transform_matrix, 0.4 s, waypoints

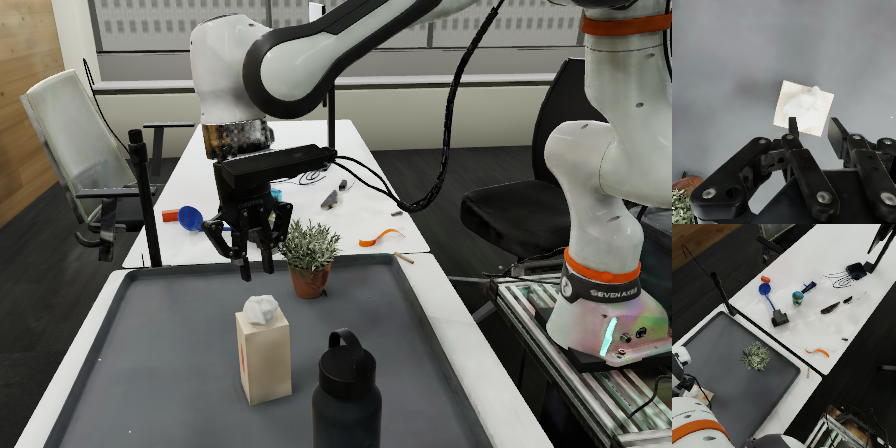R 584 63 220, -9 15 -99, 86 50 -1, 34. Camera 550 759 593, -11 -91 -40, -99 12 0
matrix: -0.495 0.864 -0.091 0.584 0.852 0.503 0.145 0.063 0.171 -0.006 -0.985 0.220; gripper: 0.034

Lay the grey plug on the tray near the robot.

matrix: -0.194 0.980 -0.046 0.602 0.972 0.199 0.125 -0.086 0.131 -0.020 -0.991 0.190; gripper: 0.033
